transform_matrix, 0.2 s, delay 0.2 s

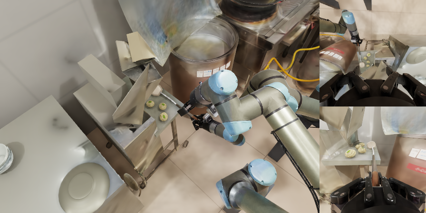R 491 190 670, 90 -2 -45, 0 -100 4, 25. L 374 367 1122, 49 1 -87, -1 100 0, 88. Camera 3 750 1899, 48 -31 -82, -68 -73 -12
right matrix: 0.446 0.002 0.895 0.491 0.035 -0.999 -0.016 0.190 0.894 0.039 -0.445 0.670; gripper: 0.025
left matrix: -0.870 -0.012 0.494 0.374 -0.011 1.000 0.006 0.367 -0.494 0.000 -0.870 1.122; gripper: 0.088

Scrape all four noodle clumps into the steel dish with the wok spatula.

right matrix: 0.447 0.002 0.895 0.490 0.036 -0.999 -0.016 0.190 0.894 0.039 -0.446 0.761; gripper: 0.000
